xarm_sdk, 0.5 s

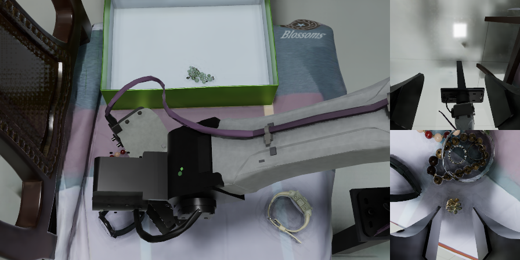R 28 -22 29, 27 19 -94, 57 -82 0, 42. L 277 440 300, 45 -2 -89, 0 -100 2, 87. Camera -115 -40 698, 36 -2 -93, -5 -100 0
right.set_servo_cartesian([28.1, -22.3, 28.5, 179.7, -19.2, 35.1])
right.set_gripper_position(412)
left.set_servo_cartesian([276.7, 439.7, 299.8, 178.7, -26.7, 0.6])
left.set_gripper_position(850)

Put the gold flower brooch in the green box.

right.set_servo_cartesian([29.8, -17.7, 19.1, 179.7, -19.2, 34.9])
right.set_gripper_position(163)
left.set_servo_cartesian([276.6, 439.6, 300.0, 178.7, -26.7, 0.6])
